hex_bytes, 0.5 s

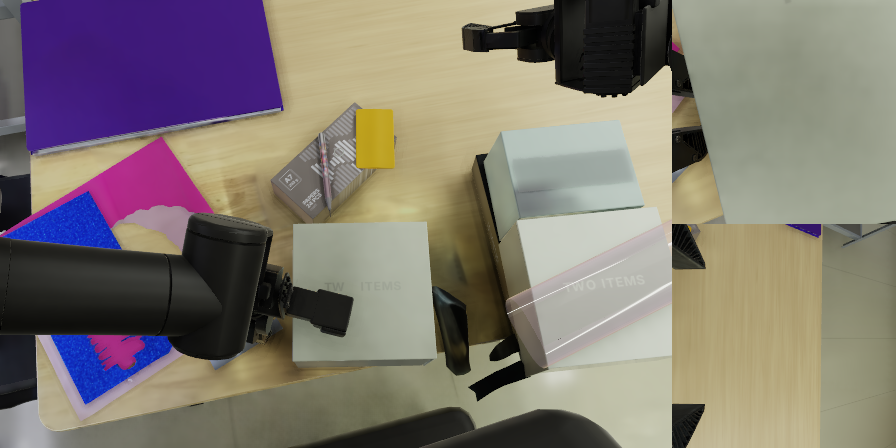R 228 628 492, -13 75 65, 98 -1 21, 108. L -105 867 148, -1 100 -2, -23 -2 -97, 28. Camera 880, 0 94 33, 100 0 0

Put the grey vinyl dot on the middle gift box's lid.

8008008008008008000017FD7FE7E77F47FE7FBEF9
